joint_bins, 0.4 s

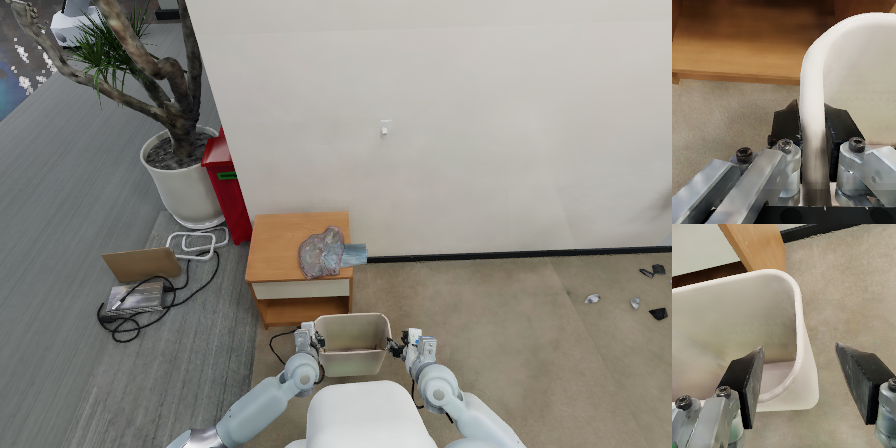R joints -69 42 15 141 93 -34 64, 417 -181 418, 72 14 -68, -2 -97 -23, 49. L joints 39 -53 20 -120 -87 27 -70, 498 85 346, 70 -11 -70, -3 -99 12, 11. Camera -59 35 1538, 67 -4 -74, -9 -100 -2

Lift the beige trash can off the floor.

129 128 127 127 128 128 128 121 126 129 130 128 127 126 128 0
